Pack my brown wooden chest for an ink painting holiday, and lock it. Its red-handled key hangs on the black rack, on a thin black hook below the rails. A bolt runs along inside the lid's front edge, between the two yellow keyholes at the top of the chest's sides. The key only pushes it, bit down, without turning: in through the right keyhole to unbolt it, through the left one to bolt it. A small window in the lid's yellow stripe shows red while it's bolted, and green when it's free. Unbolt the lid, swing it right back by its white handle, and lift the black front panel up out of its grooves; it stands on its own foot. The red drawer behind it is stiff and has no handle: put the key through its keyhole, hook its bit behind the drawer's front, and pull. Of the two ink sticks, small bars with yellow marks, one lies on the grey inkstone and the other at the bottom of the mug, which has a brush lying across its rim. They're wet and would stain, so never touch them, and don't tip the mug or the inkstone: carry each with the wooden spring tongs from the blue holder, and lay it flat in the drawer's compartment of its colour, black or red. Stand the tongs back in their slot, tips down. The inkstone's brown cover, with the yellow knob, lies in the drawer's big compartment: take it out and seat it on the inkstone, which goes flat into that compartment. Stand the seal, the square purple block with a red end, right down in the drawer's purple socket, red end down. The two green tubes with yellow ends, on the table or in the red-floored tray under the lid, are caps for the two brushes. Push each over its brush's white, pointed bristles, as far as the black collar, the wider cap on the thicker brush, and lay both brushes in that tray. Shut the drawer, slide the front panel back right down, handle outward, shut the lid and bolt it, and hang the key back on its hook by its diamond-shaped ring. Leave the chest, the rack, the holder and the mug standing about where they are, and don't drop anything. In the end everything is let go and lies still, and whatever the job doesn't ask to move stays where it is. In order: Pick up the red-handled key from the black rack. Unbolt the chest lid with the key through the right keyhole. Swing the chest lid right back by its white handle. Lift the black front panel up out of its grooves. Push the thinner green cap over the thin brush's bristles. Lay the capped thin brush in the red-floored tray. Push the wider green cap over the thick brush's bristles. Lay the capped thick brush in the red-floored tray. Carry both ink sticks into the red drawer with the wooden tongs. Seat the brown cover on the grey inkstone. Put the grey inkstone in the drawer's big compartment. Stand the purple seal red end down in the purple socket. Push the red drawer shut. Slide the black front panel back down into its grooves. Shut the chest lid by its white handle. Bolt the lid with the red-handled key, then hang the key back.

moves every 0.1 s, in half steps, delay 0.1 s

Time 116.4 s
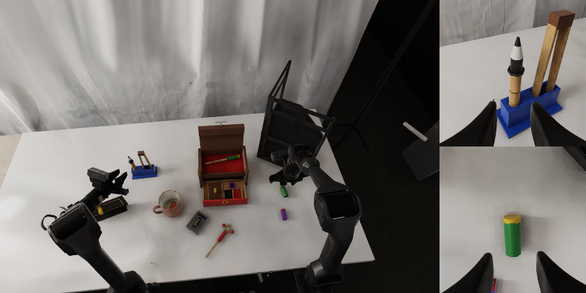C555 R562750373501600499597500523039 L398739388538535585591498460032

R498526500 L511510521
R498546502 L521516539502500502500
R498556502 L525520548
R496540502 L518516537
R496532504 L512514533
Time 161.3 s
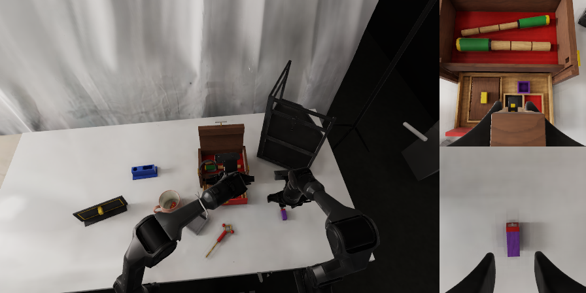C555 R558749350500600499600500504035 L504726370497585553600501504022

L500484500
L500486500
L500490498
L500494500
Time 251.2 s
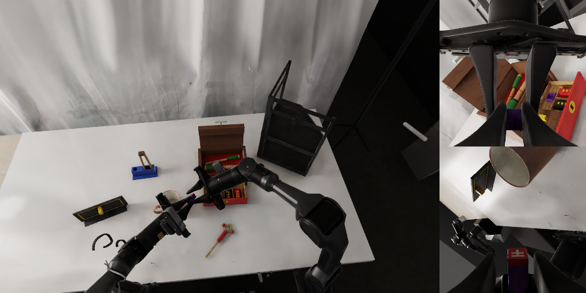C555 R471716347417554486550562439034 L472711343566517573551561439015

hold
R520492501
R534484504
R540478503
R534484506
R544482507
R556476508
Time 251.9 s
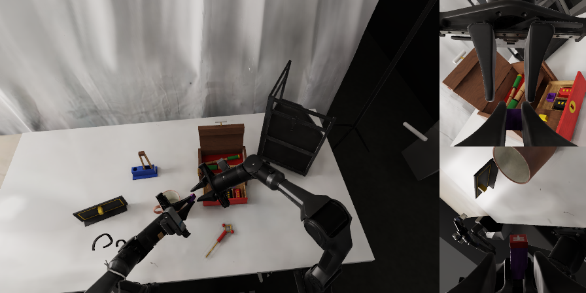C555 R475712347416553486550563440034 L472711343566517573551562440015

R546482505
R528492502
R512502499
R508504499
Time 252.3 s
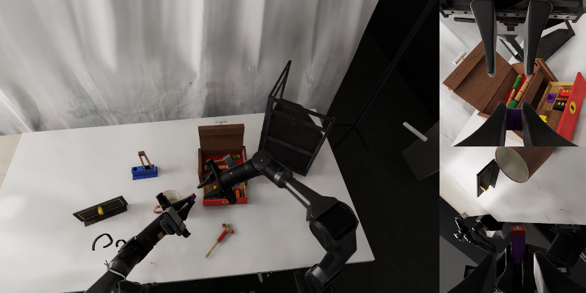C555 R480709348416553486550563440034 L472711343567516573551562440016

R508504501
R508504501
R506504500
R504502500
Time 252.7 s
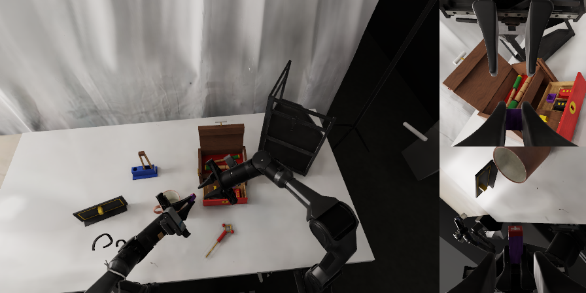C555 R481709348417553485550562440034 L472711343567516573551562440016

hold
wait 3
R526500502516498493500 L496502526488490499490
R552502505531498486500 L493504552476480500490
R572502509543496481495 L490502565464470500490
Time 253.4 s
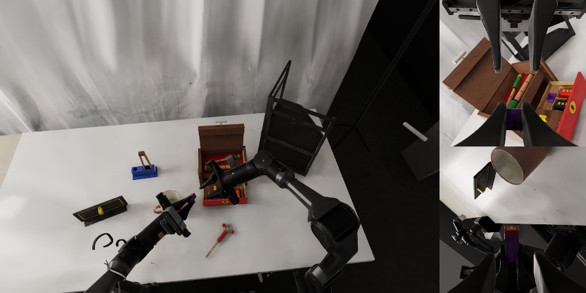C555 R485709348419557487553563443034 L472711345564519574552560439016

R577504513547496479495 L489504569460466497490
R577504513549496479494 L490506557458464495490
R577504515547498479500 L493506550458466493490
R579504515548496477495 L497506542456466493490
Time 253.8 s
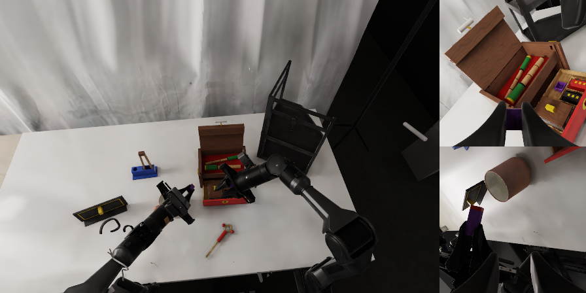C555 R498709348426567500562568462028 L471711355551535579564546438016

R581504515548496475500 L504506536456468493490
R581504513548496475494 L510506531456468493490
R581502513548496473500 L516506527456468493490
R581502513546496473495 L524508528456468493490
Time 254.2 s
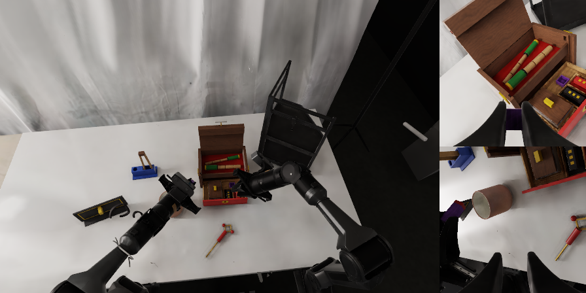C555 R511709348435575515572566480021 L473712361539552576575529441016

R581500513546496471500 L530510530458468493490
R581500511544494471495 L540514535460468495490
R581498511544494469500 L550518537460466495490
R575498511540494471495 L555524542464464498490
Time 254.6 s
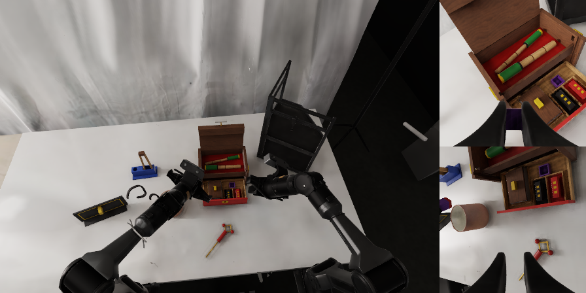C555 R525709348447579531582557497015 L480715367529567569585515450016

R569498511538496472500 L557530544468464498490
R555496510532496476500 L548528537476470498490
R552494507529496478500 L546532533480472501490
R556494508530496476500 L550536533480470503490
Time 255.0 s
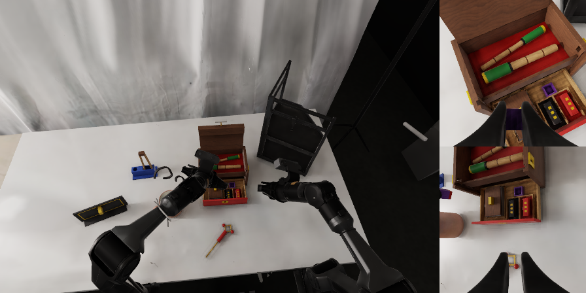C555 R535709348457580542589544507012 L490721374519577561593507463016

R552494507527496478500 L546532529482470503490
R552494507530496476495 L544540525484468505490
R554492505530496474495 L547544521486466505490
R550492505528498474500 L543542519488470505490
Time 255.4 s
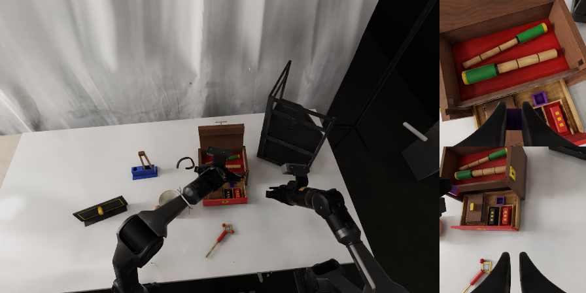C555 R544709347466578552594532514006 L499729379508583555598505479016

R552490505528498474500 L541548513490468507490
R550490505526498474500 L538550508490466507490
R548490505526496474500 L536548504492466507490
R532490506519496481500 L520530501496476506490
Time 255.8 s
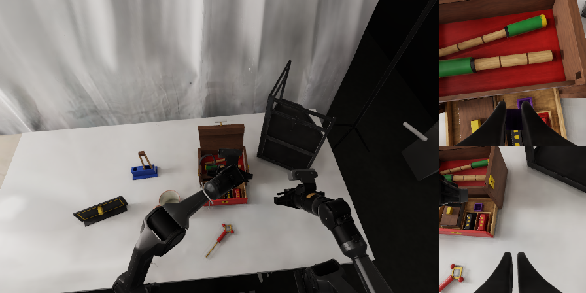C555 R552709346476576561597516518006 L507740381497587549600507495016

R532490506519496481494 L508524503498484504490
R534490504519498479494 L502518504500490504490
R538490502520498477500 L502518504502492504490
R532490504517498481500 L500516504502492504490
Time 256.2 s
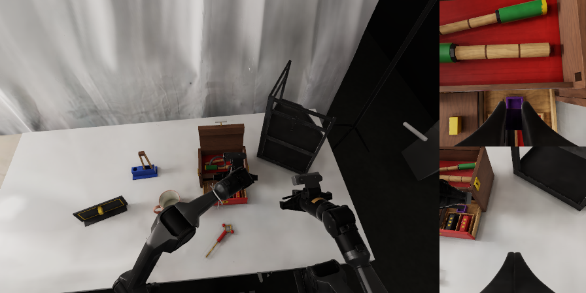C555 R558708345483573566598504520000 L509746381493588547600508500016

R518490507513498489500 L498512504502494502490
R507490508510498495500 L496508504
R501490510508498497500 L496506506
R499492510506498496500 L496508506
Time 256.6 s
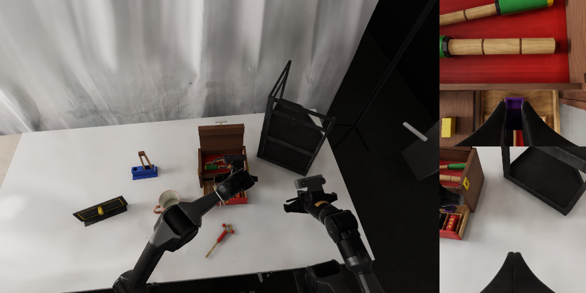C555 R560708345486571569598499521000 L509748381492588547600508502016

R499492510506498498500 L496512506
R497490510506498500500 L494514506
R495492508 L494508504
R498494504 L494502502
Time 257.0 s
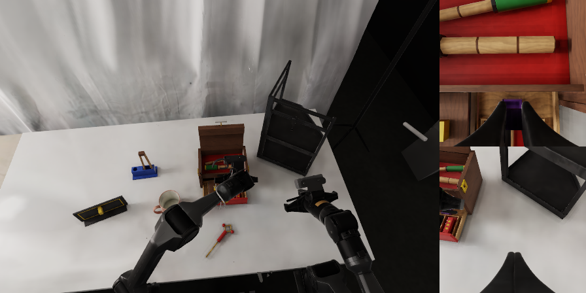C555 R560707346486570570598497521000 L510751381492588547600508502016

R498496502 L494496502
L494496502
L494496504
L494496504
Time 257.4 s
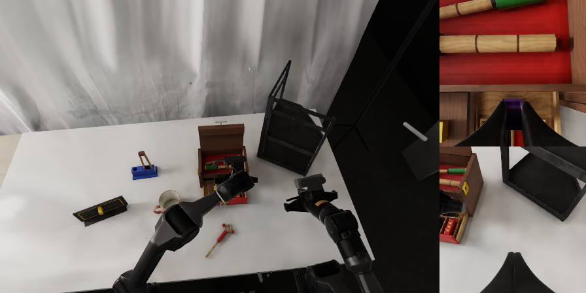C555 R560707346486570571598498522000 L510751381492588547600508502016

L494496502
L496496500
L496498500
L498496500
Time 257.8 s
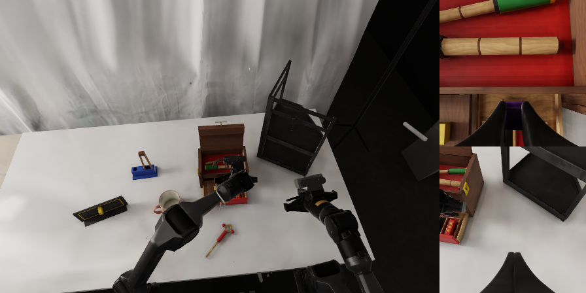C555 R560707346486570570598498522000 L509751382491588548600508502016

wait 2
L498504500
L498510500
L498516500
L500518500
L504520502
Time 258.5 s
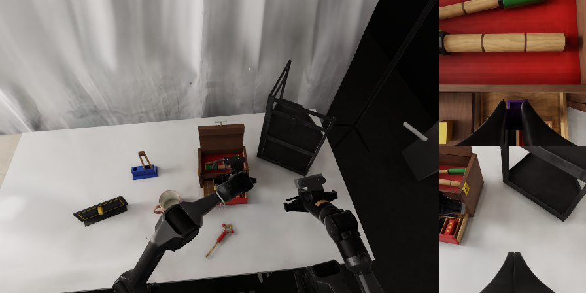C555 R560707346486570570598498522000 L508752381490588547600509503016

L504522502
L504520502
L506516502
L508516503
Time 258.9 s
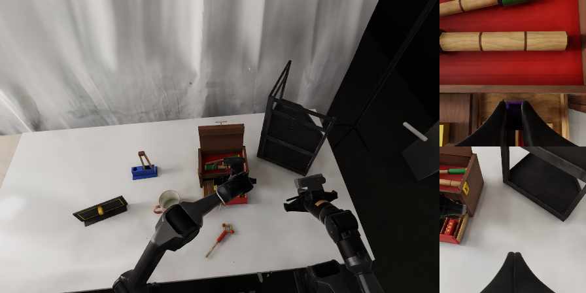C555 R560707346486569571598498522000 L508754381491587548600509503016

L510518503
L514518505
L510520505
L506522502
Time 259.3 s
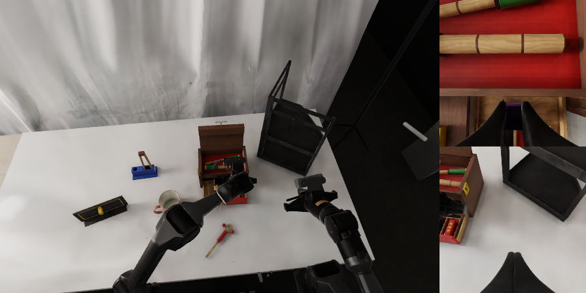C555 R560707346486569571598498522000 L509755382490587548600509503016

L506512500
L506506500
L506506500
L506506500
L506506500
L504504502
L504504502
L504504500
L504504500
L504504500
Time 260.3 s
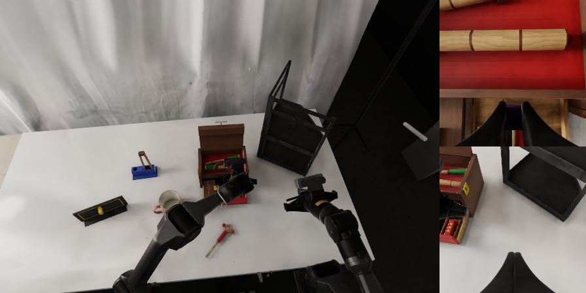C555 R560707346486569571598498522000 L509756382491587548600509503016

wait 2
L502502500500500500517
L502502500500500500517
L500502500500500500513
L498494498
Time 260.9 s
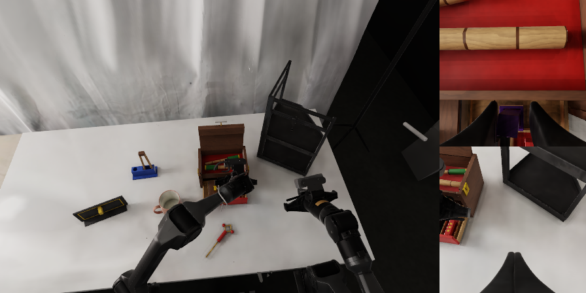C555 R560707346486569571598498522000 L509758382491588547600509503031

L498488500
L498490500
L499464484
L502440468
L502446470
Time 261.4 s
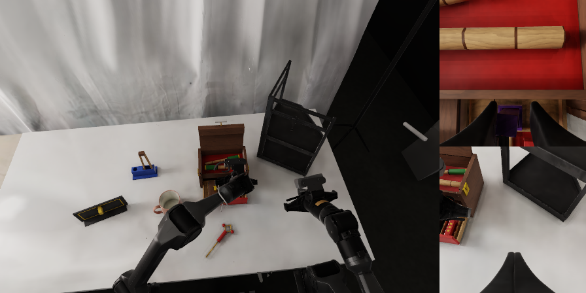C555 R560707346486569571598498522000 L510754381492587548600508502031

R471504508500492506500 L484450475
R441506516501482514500 L463452484500496504500
R420506521503476518500 L451448487502496504500
R410510522501474520500 L434446492504494504500
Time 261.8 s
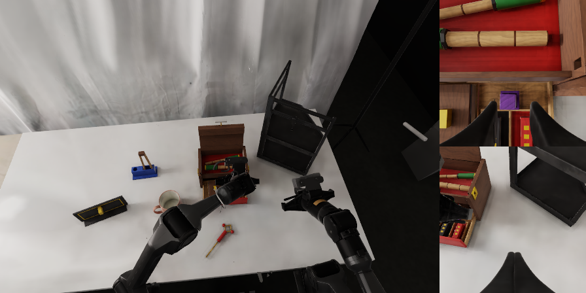C555 R554706348477566571596503528000 L509745378493587549600507503031

R411516520499476520500 L422448499506494504500
R411518518497476522500 L414448502508492505500
R435518512497484516500 L433462506506494504500
R433518510497486516500 L436464502508496503500
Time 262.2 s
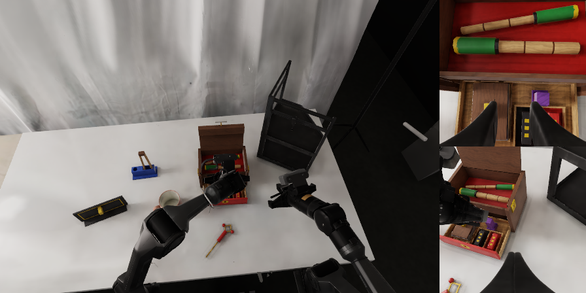C555 R540706351461562568591514540000 L497737377489585551599508507031

R425520509495486518500 L432464498508496503500
R413522510495484522500 L420460495510494505500
R433522506495488516500 L438466500508496503500
R433526506495490516500 L434470500508496503500
